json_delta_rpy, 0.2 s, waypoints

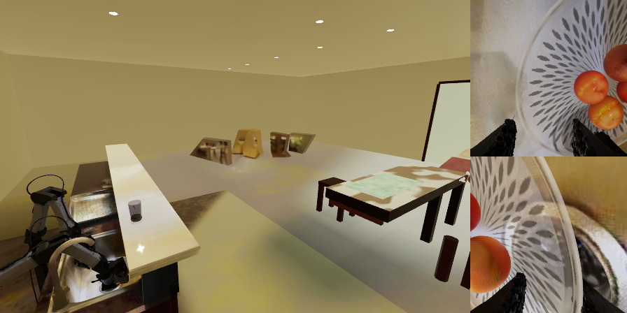R 416 65 -162, -10 58 -81, 8 -80 -59, 35. L 299 154 -92, 31 12 -94, 94 11 32, 41. Camera 849 -1144 848, 23 94 -24, 97 -24 0

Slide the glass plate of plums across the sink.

{"right": {"position": {"x": 0.4, "y": -6.9, "z": 11.5}, "rotation": {"roll": 3.5, "pitch": -0.5, "yaw": 2.5}, "grip": 0.36}, "left": {"rotation": {"roll": 0.0, "pitch": -0.1, "yaw": 0.0}}}
